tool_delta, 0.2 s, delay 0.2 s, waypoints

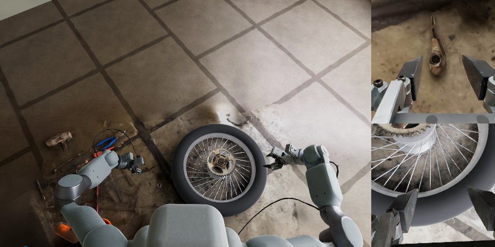R 434 1304 437, -45 87 21, 41 0 91, 61. L -250 1487 454, 49 86 12, 25 -1 -97, 46. Camera 1541, 0 89 45, 100 0 0

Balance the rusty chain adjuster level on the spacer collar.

R500500501500500500501 L495496505501500500501
